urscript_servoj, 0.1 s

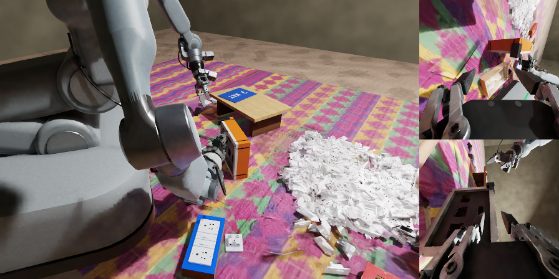R joints -54 57 -46 66 -61 -3 52, 338 17 148, 62 79 0, 0 1 100, 40. L joints -20 -31 117 -73 -116 27 44, 350 289 170, 1 -71 -70, -1 -70 71, 85. Camera -5 -793 663, 28 81 -51, 95 -32 0
servoj([-0.9466, 1.0035, -0.8002, 1.1449, -1.0621, -0.0566, 0.9027]) # right
rq_move(155) # right
servoj([-0.3461, -0.5363, 2.0435, -1.2737, -2.0235, 0.4773, 0.7688]) # left
rq_move(42) # left

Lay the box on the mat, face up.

servoj([-0.9468, 1.0055, -0.8015, 1.1435, -1.0631, -0.0538, 0.9042]) # right
rq_move(154) # right
servoj([-0.3442, -0.5187, 2.0534, -1.2462, -1.9942, 0.4744, 0.8133]) # left
